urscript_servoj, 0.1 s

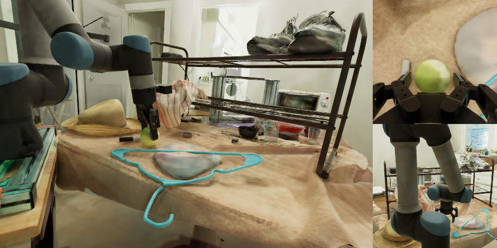R joints -213 -91 146 -153 -84 -37, 379 -56 43, 17 1 -98, 8 -100 0, 76. Camera 183 -666 232, 47 85 -23, 88 -46 8
servoj([-3.7180, -1.5953, 2.5518, -2.6640, -1.4675, -0.6534])
rq_move(28)

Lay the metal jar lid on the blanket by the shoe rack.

servoj([-3.7166, -1.6195, 2.5419, -2.6312, -1.4677, -0.6520])
